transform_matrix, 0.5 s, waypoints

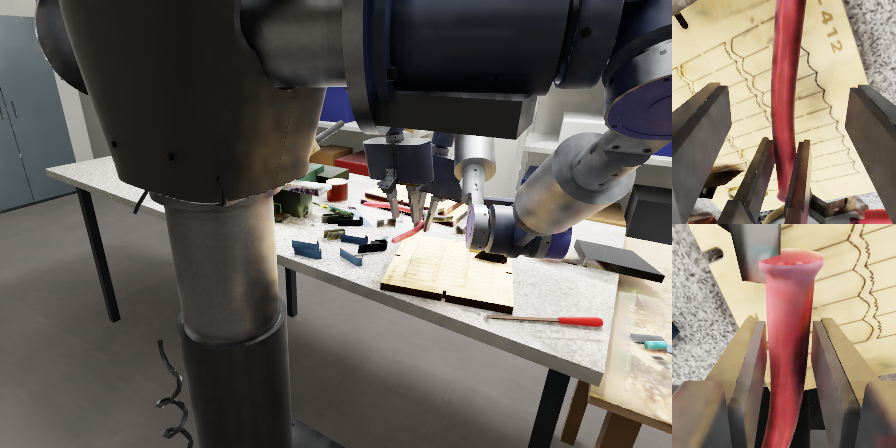R 453 -86 126, -11 10 -99, -9 -99 -9, 18. L 396 -66 164, 11 -16 -98, 22 97 -13, 46. Camera -393 -412 503, 76 51 -39, 56 -83 1
right matrix: 0.989 -0.091 -0.115 0.453 -0.080 -0.992 0.100 -0.086 -0.123 -0.090 -0.988 0.126; gripper: 0.018
left matrix: -0.970 0.218 0.106 0.396 0.200 0.967 -0.161 -0.066 -0.137 -0.135 -0.981 0.164; gripper: 0.046

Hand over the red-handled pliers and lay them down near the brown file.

right matrix: 0.682 -0.714 -0.160 0.522 -0.698 -0.700 0.147 -0.332 -0.217 0.011 -0.976 0.071; gripper: 0.000
left matrix: -0.971 0.217 0.105 0.396 0.199 0.967 -0.160 -0.066 -0.136 -0.135 -0.981 0.164
